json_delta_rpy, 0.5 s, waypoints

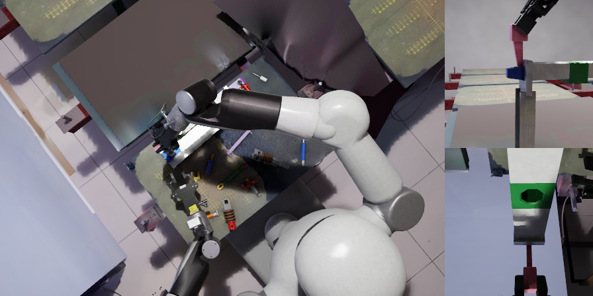R 513 147 257, 0 60 -80, -100 -1 0, 11. L 427 171 93, 97 -24 -1, -24 -97 2, 28. Camera 329 67 1302, 6 -5 -100, -63 -77 0

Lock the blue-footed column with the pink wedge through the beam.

{"right": {"position": {"x": -0.6, "y": 1.2, "z": -3.4}, "rotation": {"roll": 0.8, "pitch": 0.4, "yaw": -0.2}, "grip": 0.00}, "left": {"position": {"x": -0.1, "y": 0.2, "z": -0.2}, "rotation": {"roll": 0.0, "pitch": 0.0, "yaw": 0.1}, "grip": 0.39}}
